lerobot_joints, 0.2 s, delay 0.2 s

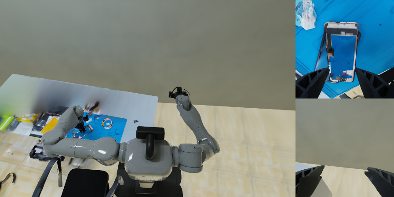R joints -64 -51 62 -106 71 46 -41, 578 -199 227, 82 8 -57, 9 -100 0, 79. L joints 2 -3 30 -83 -17 38 -56, 256 564 57, -13 12 -98, -70 -71 0, 47. Camera -191 7 1265, 55 2 -83, 6 -100 2
{"right_j1.pos": -63.7, "right_j2.pos": -51.0, "right_j3.pos": 62.3, "right_j4.pos": -106.2, "right_j5.pos": 70.9, "right_j6.pos": 46.4, "right_j7.pos": -41.1, "right_grip.pos": 100, "left_j1.pos": 1.9, "left_j2.pos": -2.8, "left_j3.pos": 29.9, "left_j4.pos": -82.6, "left_j5.pos": -17.5, "left_j6.pos": 38.4, "left_j7.pos": -56.2, "left_grip.pos": 60}

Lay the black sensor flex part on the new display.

{"right_j1.pos": -63.7, "right_j2.pos": -51.0, "right_j3.pos": 62.3, "right_j4.pos": -106.2, "right_j5.pos": 70.9, "right_j6.pos": 46.4, "right_j7.pos": -41.1, "right_grip.pos": 100, "left_j1.pos": 0.3, "left_j2.pos": -1.6, "left_j3.pos": 28.8, "left_j4.pos": -84.1, "left_j5.pos": -15.1, "left_j6.pos": 39.3, "left_j7.pos": -58.8, "left_grip.pos": 58}
